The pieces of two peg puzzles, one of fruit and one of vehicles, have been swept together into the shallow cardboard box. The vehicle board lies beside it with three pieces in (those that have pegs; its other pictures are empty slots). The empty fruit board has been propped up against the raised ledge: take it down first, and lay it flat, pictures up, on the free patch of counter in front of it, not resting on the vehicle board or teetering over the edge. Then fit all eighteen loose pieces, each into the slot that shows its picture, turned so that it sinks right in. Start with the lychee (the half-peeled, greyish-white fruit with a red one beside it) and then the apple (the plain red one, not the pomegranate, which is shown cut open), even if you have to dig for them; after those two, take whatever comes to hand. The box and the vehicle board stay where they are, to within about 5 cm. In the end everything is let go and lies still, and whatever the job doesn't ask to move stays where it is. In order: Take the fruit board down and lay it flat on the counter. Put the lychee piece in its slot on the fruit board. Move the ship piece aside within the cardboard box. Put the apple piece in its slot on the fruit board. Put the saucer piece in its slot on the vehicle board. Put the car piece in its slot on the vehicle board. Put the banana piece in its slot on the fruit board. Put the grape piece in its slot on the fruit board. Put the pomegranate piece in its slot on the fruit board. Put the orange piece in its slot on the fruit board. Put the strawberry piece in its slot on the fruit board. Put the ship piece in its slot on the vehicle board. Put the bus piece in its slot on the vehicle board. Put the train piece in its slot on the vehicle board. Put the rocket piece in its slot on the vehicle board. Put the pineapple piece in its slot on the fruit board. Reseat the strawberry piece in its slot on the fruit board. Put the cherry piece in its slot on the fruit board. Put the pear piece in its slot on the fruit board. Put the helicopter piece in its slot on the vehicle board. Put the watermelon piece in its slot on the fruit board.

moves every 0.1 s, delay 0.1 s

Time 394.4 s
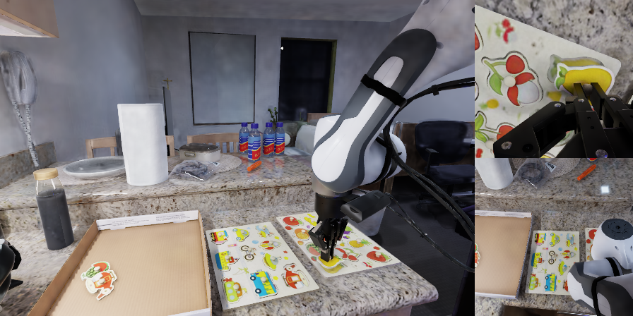C514 R557598376501600497420500440012e591449303

R507503500503499500490
R507502500503499500490
R507502499503500500490
R507502498
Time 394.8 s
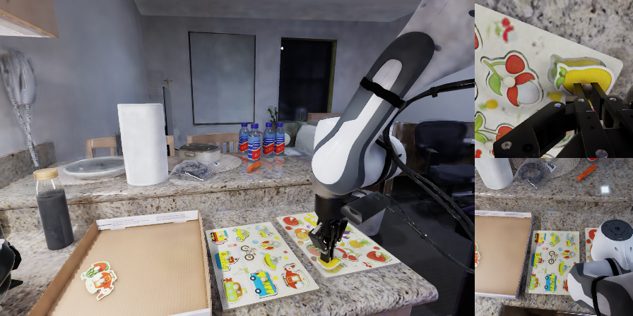C514 R557598376501600498420500440012e590449304

R506501498
R504500498
R501498499
R500497500
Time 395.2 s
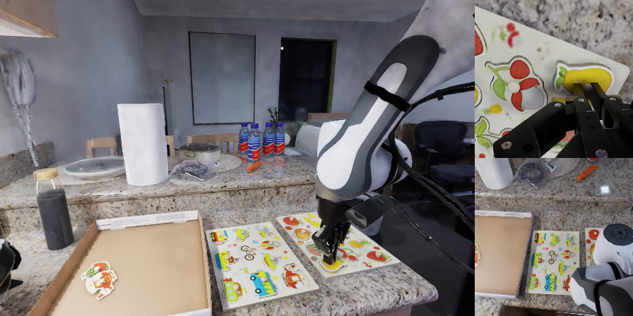C514 R559599376502600499420501440012e590449304

R500497500
R500497500
R500498499
hold
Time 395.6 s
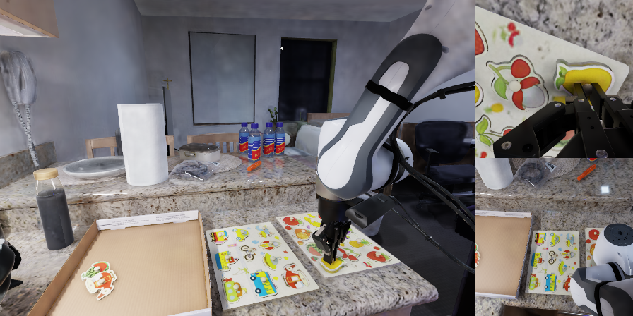C514 R559599376501600500420501440012e591449303

hold
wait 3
R500502499501500500490
R501502499502502500490
R500502500
